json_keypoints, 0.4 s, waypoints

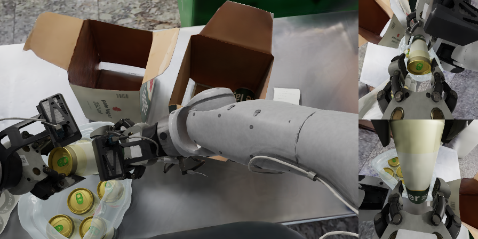R 369 134 250, -1 88 -47, 97 13 22, 77. L 346 175 326, 24 -48 -84, -92 -40 -4, 61. Camera 180 7 912, 35 -4 -94, -12 -99 0
{"right": {"points": [370.5, 28.5, 306.9, 322.5, 127.9, 239.4, 416.1, 140.5, 261.0]}, "left": {"points": [317.0, 232.6, 427.2, 309.2, 158.4, 324.8, 383.4, 190.7, 327.8]}}

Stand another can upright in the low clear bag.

{"right": {"points": [371.0, 28.6, 305.7, 321.6, 126.2, 236.0, 416.0, 140.2, 257.4]}, "left": {"points": [318.1, 230.5, 430.1, 322.1, 162.0, 328.3, 369.9, 182.3, 329.8]}}
